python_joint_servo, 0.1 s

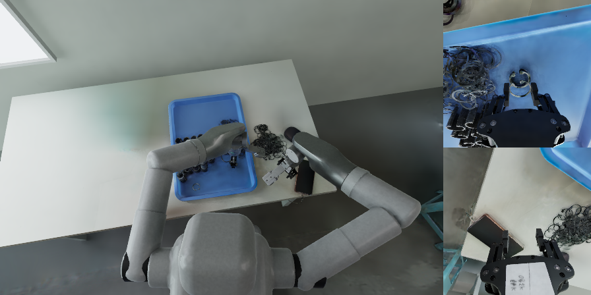R joints 118 54 -132 -106 12 3 67, 378 -259 126, 0 0 -100, 76 64 0, 44. L joints -93 -7 124 -59 -57 49 -48, 452 -38 36, 0 0 -100, -100 -1 0, 34. Camera 24 -5 1199, 39 2 -92, 3 -100 -1
right.servo_j([2.067, 0.951, -2.307, -1.853, 0.212, 0.048, 1.178])
right.gripper.move(0.044)
left.servo_j([-1.629, -0.117, 2.162, -1.023, -1.001, 0.862, -0.832])
left.gripper.move(0.034)

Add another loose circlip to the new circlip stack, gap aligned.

right.gripper.move(0.043)
left.servo_j([-1.623, -0.137, 2.166, -0.987, -0.995, 0.852, -0.851])
left.gripper.move(0.028)
